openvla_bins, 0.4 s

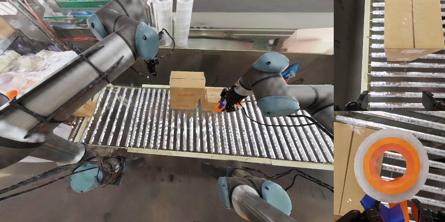R 338 -30 577, 4 39 92, 11 91 -39, 54. L -62 -243 558, 20 40 90, -7 92 -39, 88. Camera 740, -4 -39 -92

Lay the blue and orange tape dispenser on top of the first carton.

130 112 135 128 128 128 39 128 128 128 128 128 128 255
